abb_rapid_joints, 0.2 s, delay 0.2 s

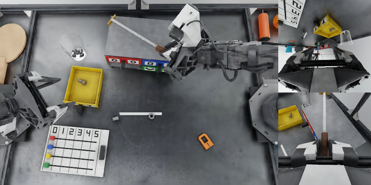R joints -13 -9 36 -43 27 53, 156 -71 163, 43 56 -71, 82 -56 6, 17. L joints -26 -38 66 58 51 85, 40 221 131, 45 -61 -66, 81 58 1, 80. Camera -127 -1 688, 29 1 -96, 0 -100 -1
T_ROB_R: MoveAbsJ [-13.0,-8.5,35.8,-42.9,26.8,52.8], vmax, fine, tool0;
T_ROB_R: g_MoveTo 17.0;
T_ROB_L: MoveAbsJ [-26.1,-38.2,66.2,57.9,51.4,85.3], vmax, fine, tool0;
T_ROB_L: g_MoveTo 79.6;

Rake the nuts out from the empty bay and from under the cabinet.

T_ROB_R: MoveAbsJ [-20.9,-6.3,36.9,-34.3,18.0,39.6], vmax, fine, tool0;
T_ROB_R: g_MoveTo 0.0;
T_ROB_L: g_MoveTo 79.9;
